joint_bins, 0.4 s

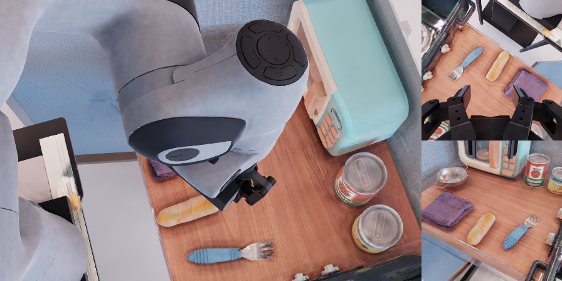R joints -11 -30 17 -167 7 127 99, 279 10 185, -17 -6 -98, -56 83 5, 58. Camera 209 -203 1057, 9 29 -95, 96 -28 0

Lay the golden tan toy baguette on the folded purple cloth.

117 157 143 120 135 154 179 174
